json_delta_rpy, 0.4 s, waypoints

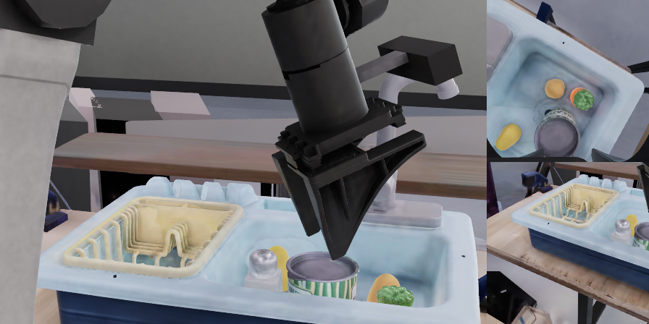R 334 -149 122, 15 -32 -94, -86 -51 3, 57. Camera -256 -242 356, 93 26 -28, 27 -96 0

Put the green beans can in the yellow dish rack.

{"arm": {"position": {"x": 3.3, "y": 15.9, "z": -2.9}, "rotation": {"roll": 0.4, "pitch": -0.8, "yaw": 7.1}, "grip": 1.00}}
